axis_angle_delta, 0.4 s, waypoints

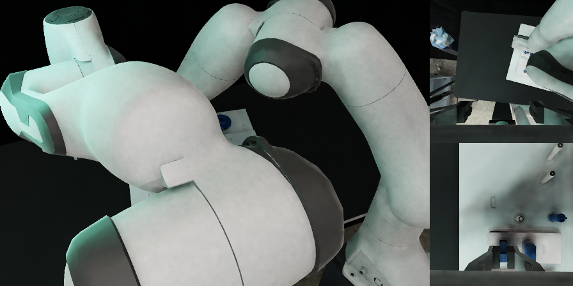R 506 97 35, 0 0 -100, -26 -97 0, 8. L 332 249 330, 2 1 -100, 0 -100 -1, 78. Camera -301 328 961, 61 -32 -72, -46 -89 0

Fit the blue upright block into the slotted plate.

right position: 0.1 0.0 -0.3; rotation: -0.23 0.88 -0.41 0.1; gripper: 0.0
